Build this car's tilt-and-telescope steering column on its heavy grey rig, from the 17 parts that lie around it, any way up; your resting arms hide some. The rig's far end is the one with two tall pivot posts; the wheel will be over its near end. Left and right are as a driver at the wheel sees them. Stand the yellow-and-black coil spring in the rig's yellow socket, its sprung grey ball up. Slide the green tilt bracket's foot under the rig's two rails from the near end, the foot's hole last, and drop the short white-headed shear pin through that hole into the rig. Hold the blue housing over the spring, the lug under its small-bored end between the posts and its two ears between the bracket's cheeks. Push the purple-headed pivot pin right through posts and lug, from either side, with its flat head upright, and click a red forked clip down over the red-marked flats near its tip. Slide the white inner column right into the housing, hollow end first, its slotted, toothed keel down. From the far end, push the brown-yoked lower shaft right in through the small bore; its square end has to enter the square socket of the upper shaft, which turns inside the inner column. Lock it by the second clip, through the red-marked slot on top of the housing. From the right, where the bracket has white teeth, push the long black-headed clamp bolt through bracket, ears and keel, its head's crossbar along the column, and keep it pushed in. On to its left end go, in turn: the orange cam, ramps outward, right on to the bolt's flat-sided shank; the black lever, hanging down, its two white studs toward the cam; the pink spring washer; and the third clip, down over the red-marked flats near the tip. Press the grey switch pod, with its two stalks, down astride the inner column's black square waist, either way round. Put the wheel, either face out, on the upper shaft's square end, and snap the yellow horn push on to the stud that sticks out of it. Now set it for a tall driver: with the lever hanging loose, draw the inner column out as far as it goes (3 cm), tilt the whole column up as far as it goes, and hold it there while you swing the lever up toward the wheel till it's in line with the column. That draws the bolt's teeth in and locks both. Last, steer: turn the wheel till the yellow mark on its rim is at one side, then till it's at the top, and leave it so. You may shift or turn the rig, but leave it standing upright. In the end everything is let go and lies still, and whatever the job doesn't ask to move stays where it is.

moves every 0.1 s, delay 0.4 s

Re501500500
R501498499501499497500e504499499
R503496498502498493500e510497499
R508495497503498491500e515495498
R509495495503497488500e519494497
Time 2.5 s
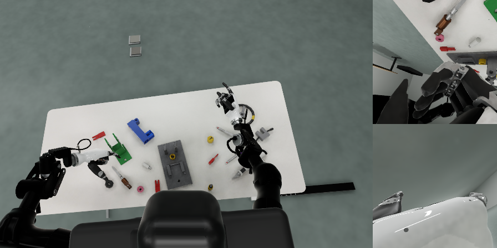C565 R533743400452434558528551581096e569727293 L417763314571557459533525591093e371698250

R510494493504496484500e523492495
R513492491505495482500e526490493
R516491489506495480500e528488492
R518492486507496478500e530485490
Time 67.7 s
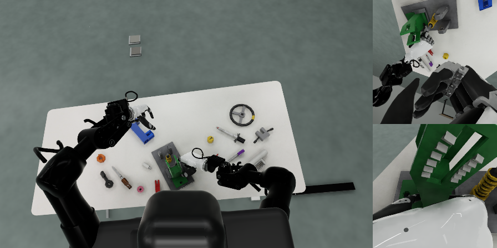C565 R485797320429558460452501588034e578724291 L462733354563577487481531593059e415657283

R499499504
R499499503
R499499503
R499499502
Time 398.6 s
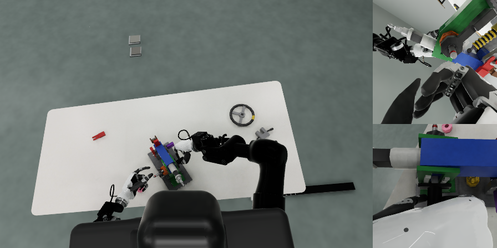C565 R487779327462576448449530581021e562689306 L457763312577478559465563569054e383732220

L519490492520519517500e490491520
L517494489521521519500e490489521
L515500486521522520500e490487521
L512505484521522521500e491485521
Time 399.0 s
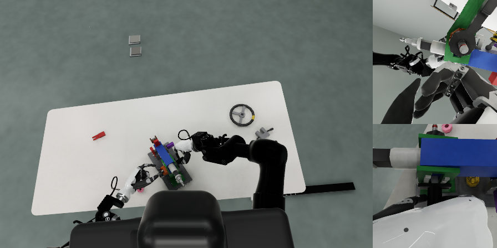C565 R487779327462576448449530581021e562689306 L465758309592483535474539588054e380730226

L506510483521522523500e491483520
L500515483521523524500e492482518
L493521485520523525500e492481517
L486525487518522525500e493480516
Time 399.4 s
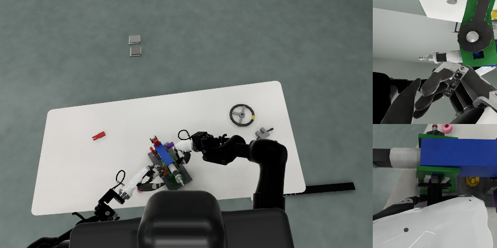C565 R487779327462576448449530581021e562689306 L472758303600502504495509599054e377726233

L479526491517520525500e494480513
L473526495516519526500e495480511
L468526498514517525500e495480509
L464524502513515524500e496481507
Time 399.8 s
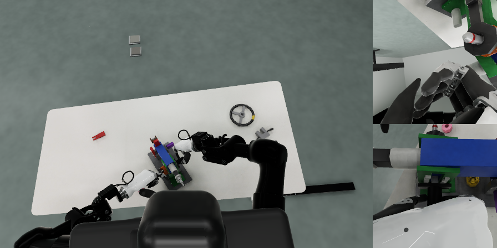C565 R487779327462576448449530581021e562689306 L471768293586543474536483592054e374718241

L461521505512514523500e497482506
L461517506510512521500e497484504
L463514509509509519500e498486503
L467511508507507516500e498488502
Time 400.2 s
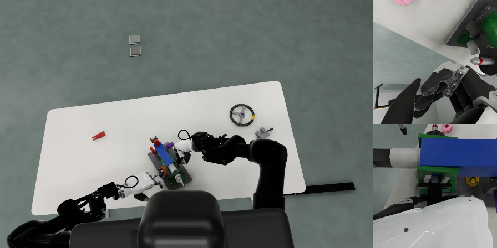C565 R487779327462576448449530581021e562689306 L459780291556576468565484574055e372711245

L473506508506506513500e499490501
L479504507504504509500e499493501
L488502504502502505500e500496500
L494500502e500498500
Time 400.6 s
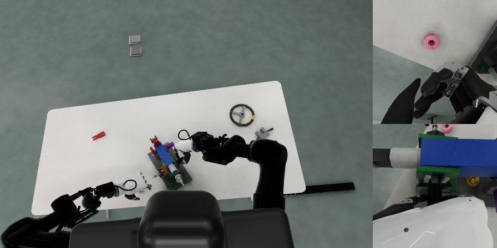C565 R487779327462576448449530581021e562689306 L445787293528592472578495562055e371705247

hold
hold
hold
hold
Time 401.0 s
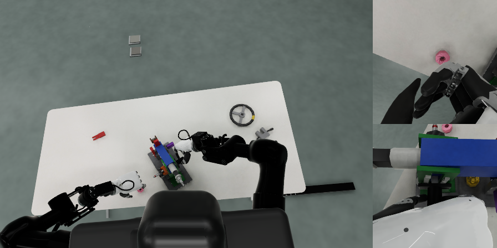C565 R487779327462576448449530581021e562689306 L439789294519595475581500559055e371703247

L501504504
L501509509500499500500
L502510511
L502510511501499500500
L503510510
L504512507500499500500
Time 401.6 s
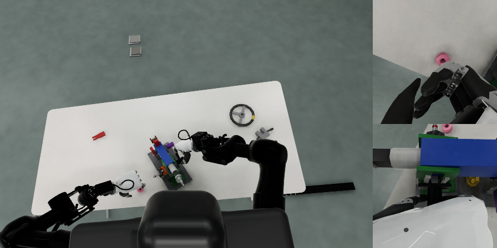C565 R487779327462576448449530581021e562689306 L439790296519595475580500559055e371704248

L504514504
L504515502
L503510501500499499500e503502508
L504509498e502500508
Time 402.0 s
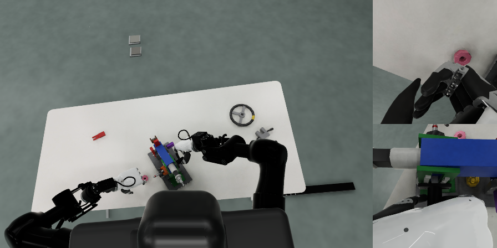C565 R487779327462576448449530581021e562689306 L439794300519595476580500560055e373708251

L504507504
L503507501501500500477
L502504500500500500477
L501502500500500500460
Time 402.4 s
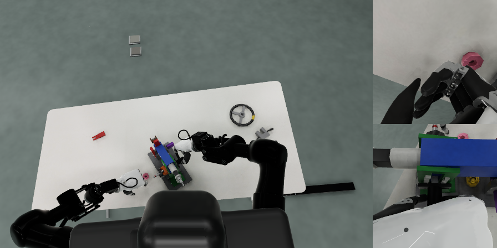C565 R487779327462576448449530581021e562689306 L440799299519595475579500561055e374711253

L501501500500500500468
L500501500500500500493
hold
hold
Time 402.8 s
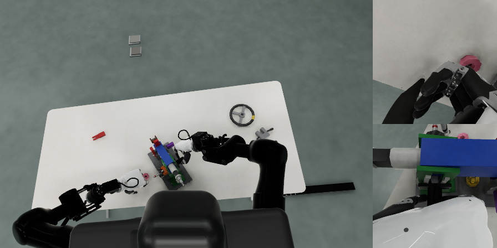C565 R487779327462576448449530581021e562689306 L441801300519595476579500561010e374711254

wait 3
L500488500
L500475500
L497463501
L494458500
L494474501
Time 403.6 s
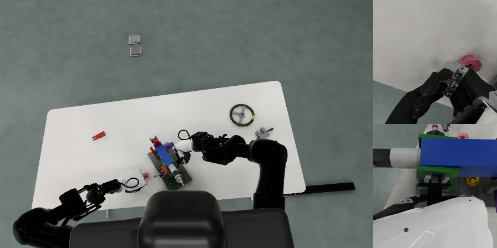C565 R487779327462576448449530581021e562689306 L441800299519595475579500561000e374710253

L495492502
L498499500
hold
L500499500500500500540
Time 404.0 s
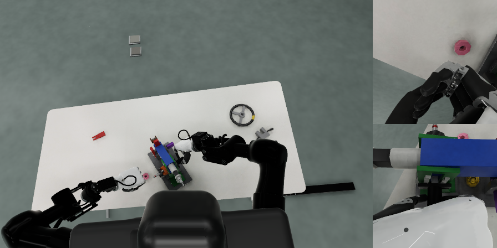C565 R487779327462576448449530581021e562689306 L440786299520595476579499561000e372703251

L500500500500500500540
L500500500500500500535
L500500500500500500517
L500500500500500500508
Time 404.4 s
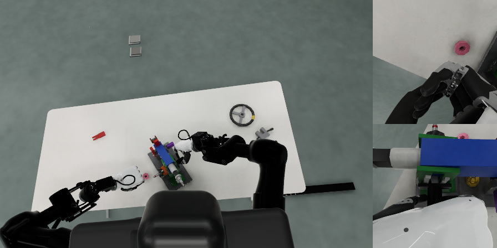C565 R487779327462576448449530581021e562689306 L440786299519595476579500561015e372702250

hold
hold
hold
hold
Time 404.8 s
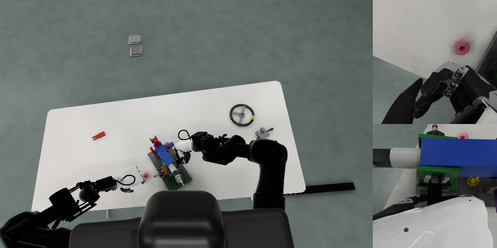C565 R487779327462576448449530581021e562689306 L440786299519595476579500561046e371702250

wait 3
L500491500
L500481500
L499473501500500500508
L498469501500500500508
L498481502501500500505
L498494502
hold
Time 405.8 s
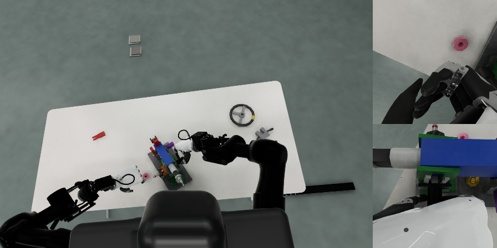C565 R487779327462576448449530581021e562689306 L440780299520595475579500561049e371699249

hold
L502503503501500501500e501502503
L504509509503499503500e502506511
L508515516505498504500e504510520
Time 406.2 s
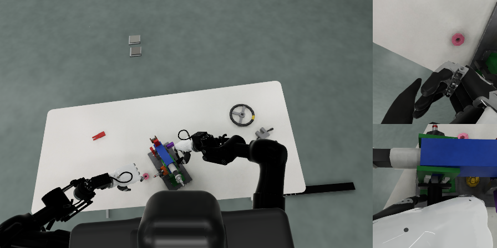C565 R487779327462576448449530581021e562689306 L440775299520595475579500561051e371697248

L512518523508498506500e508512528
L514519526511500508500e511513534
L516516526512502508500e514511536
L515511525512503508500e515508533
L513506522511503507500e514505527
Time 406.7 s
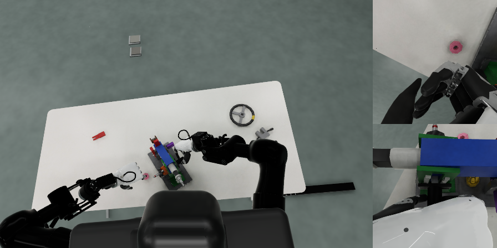C565 R487779327462576448449530581021e562689306 L441782304513597482577502564051e373699254

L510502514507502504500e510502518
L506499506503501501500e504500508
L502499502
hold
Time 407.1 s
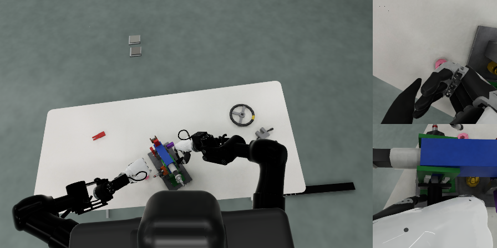C565 R487779327462576448449530581021e562689306 L445788313501600498578501563052e377702265

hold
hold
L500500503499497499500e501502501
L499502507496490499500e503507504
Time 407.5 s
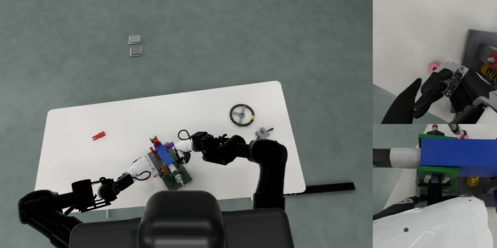C565 R487779327462576448449530581021e562689306 L446788315500600500578500562052e379703268

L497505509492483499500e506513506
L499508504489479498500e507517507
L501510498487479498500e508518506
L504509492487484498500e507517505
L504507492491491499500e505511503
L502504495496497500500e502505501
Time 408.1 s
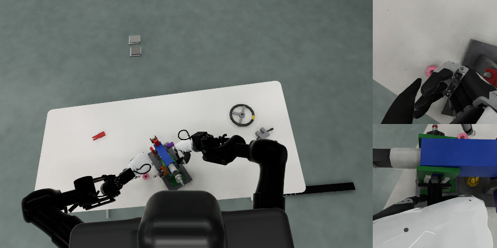C565 R487779327462576448449530581021e562689306 L445788318502600493565504576052e380706270

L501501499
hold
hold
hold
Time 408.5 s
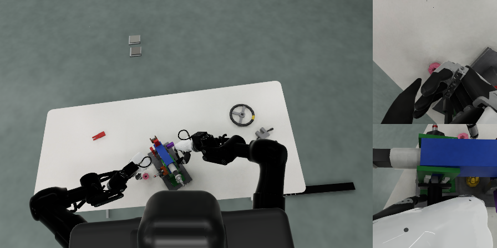C565 R487779327462576448449530581021e562689306 L446791317507598479549515586052e383711272

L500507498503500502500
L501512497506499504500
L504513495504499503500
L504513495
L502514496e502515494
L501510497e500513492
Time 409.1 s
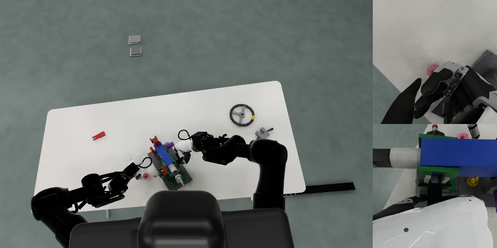C565 R487779327462576448449530581021e562689306 L445793317504599484547513587052e384713271

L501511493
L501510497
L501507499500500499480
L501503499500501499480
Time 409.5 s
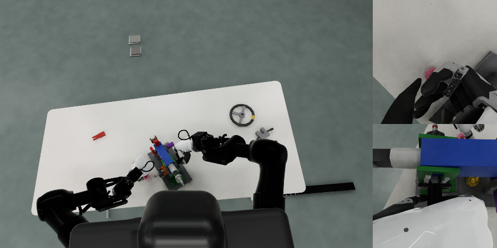C565 R487779327462576448449530581021e562689306 L446797316503599486547511588052e385718271

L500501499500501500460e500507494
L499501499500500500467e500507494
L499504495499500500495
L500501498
